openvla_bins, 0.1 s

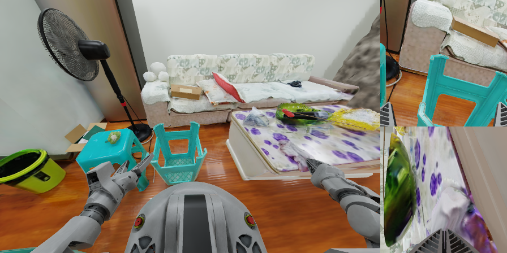R 614 178 546, 44 -21 87, -17 93 31, 1. L -239 153 503, 2 -29 96, 95 -30 -11, 119. Base. Camera 982, 0 -79 -62

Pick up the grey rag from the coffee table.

130 121 130 123 129 118 4 128 128 128 128 128 128 252 128 128 128
